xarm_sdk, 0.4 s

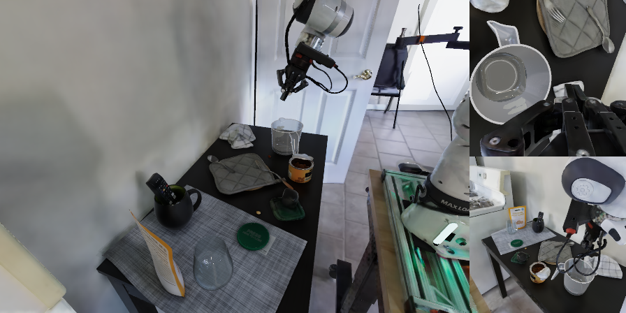R 476 -275 242, 30 35 -89, 82 38 43, 0. Camera 309 569 530, 34 -76 -55, -92 -39 -3
arm.set_servo_cartesian([476.3, -275.2, 242.2, 154.3, -10.0, 119.9])
arm.set_gripper_position(0)

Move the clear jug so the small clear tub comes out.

arm.set_servo_cartesian([480.1, -278.9, 240.2, 154.6, -10.1, 119.9])
arm.set_gripper_position(2)
